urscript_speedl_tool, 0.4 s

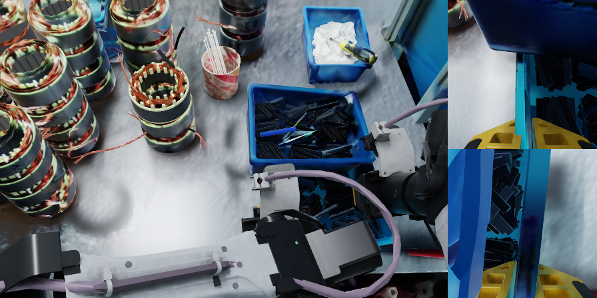R 233 578 257, -16 89 42, 98 10 17, 7. L 74 583 226, -4 68 73, 99 -5 10, 4. Camera 715, 0 86 50, 100 0 0

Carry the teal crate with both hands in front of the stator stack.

speedl(in_tool([-0.029, -0.139, 0.007, -0.05, 0.01, 0.06]), a=5) # right
rq_move(255) # right
speedl(in_tool([-0.003, -0.144, -0.019, -0.04, -0.01, 0.05]), a=5) # left
rq_move(255) # left
